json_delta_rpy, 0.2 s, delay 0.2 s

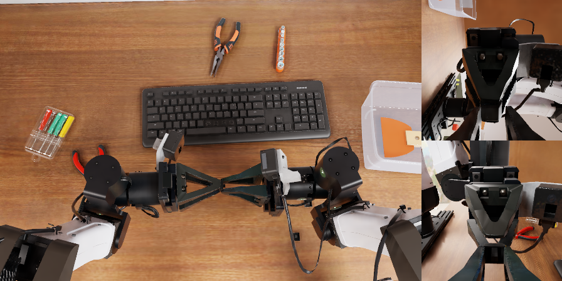R 217 -8 185, -1 100 0, 100 1 -2, 16. L 217 17 188, 1 -100 0, 2 0 100, 20. Camera 27 35 897, 36 -2 -93, -3 -100 1

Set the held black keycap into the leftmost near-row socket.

{"right": {"position": {"x": -0.2, "y": 0.0, "z": 0.6}, "rotation": {"roll": 0.0, "pitch": 0.2, "yaw": -0.1}, "grip": 0.13}, "left": {"position": {"x": 0.1, "y": 0.1, "z": 1.1}, "grip": 0.11}}
